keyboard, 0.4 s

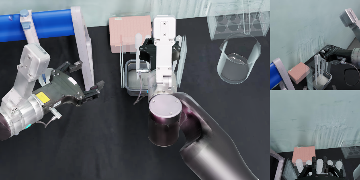R 53 838 553, 0 34 94, 100 0 0, 17. L -100 813 440, 66 37 66, 71 0 -71, 59. Camera 1064, 0 89 45, 100 0 0

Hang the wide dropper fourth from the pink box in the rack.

R> r16 s7 x2
